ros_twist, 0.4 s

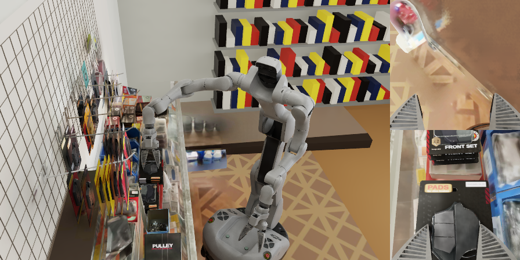R 533 -423 100, 26 23 -94, 66 -75 0, 78. L 437 241 -181, 49 3 -87, 3 -100 -2, 119. Base. Camera 1580 789 1446, -64 -53 -56, -64 77 0

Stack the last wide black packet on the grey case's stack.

right_twist: {linear: {x: 0.000, y: 0.000, z: 0.000}, angular: {x: 0.00, y: 0.00, z: 0.00}}
right_gripper: {position: 0.096}
left_twist: {linear: {x: 0.000, y: 0.000, z: 0.000}, angular: {x: 0.00, y: 0.00, z: 0.00}}
left_gripper: {position: 0.119}
cmd_vel: {linear: {x: 0.000, y: 0.000}, angular: {z: 0.000}}
